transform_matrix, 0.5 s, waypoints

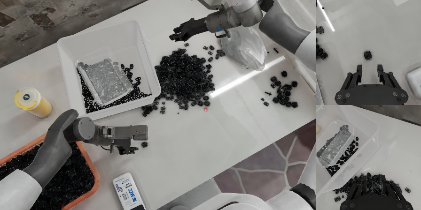R 564 -263 189, 47 55 -69, 54 -80 -26, 28. L 330 19 61, -25 -46 -85, -88 48 0, 31. Camera 163 24 1016, 25 -14 -96, -49 -87 0
right matrix: 0.693 0.545 0.473 0.564 0.254 -0.798 0.547 -0.263 0.675 -0.259 -0.691 0.189; gripper: 0.028
left matrix: -0.411 -0.876 -0.253 0.330 -0.747 0.483 -0.457 0.019 0.522 0.001 -0.853 0.061; gripper: 0.031

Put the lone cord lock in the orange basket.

right matrix: 0.693 0.544 0.473 0.564 0.253 -0.798 0.547 -0.264 0.675 -0.259 -0.691 0.189
left matrix: -0.411 -0.876 -0.253 0.319 -0.747 0.483 -0.458 -0.003 0.523 0.000 -0.852 0.030; gripper: 0.032
